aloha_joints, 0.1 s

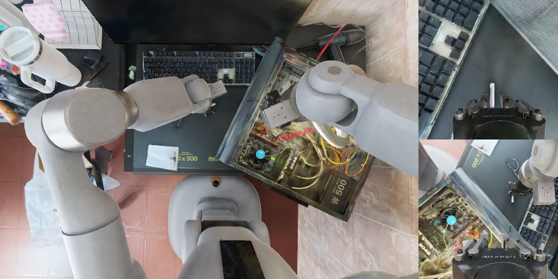R joints -108 -65 70 109 57 -20 -49, 408 -92 283, 6 13 -99, 91 41 11, 23. L joints 145 77 -60 -86 -105 25 7, 477 51 12, 8 -19 -98, -91 -41 0, 22. Camera 295 74 971, 5 -2 -100, 2 -100 2
[2.537, 1.350, -1.041, -1.503, -1.839, 0.435, 0.128, 0.22, -1.891, -1.134, 1.230, 1.911, 1.001, -0.357, -0.855, 0.23]

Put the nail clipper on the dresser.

[2.537, 1.348, -1.040, -1.502, -1.839, 0.438, 0.126, 0.21, -1.891, -1.134, 1.230, 1.911, 1.001, -0.357, -0.855, 0.23]
